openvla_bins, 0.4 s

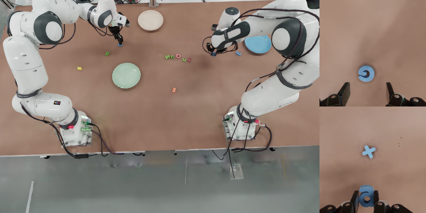R 375 -365 1212, 2 34 94, 98 18 -9, 23. L -303 -479 1278, 0 32 95, 61 75 -26, 54. Camera 1122, 0 -31 -95

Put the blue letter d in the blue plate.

210 88 142 127 130 134 0 128 128 128 128 128 128 165
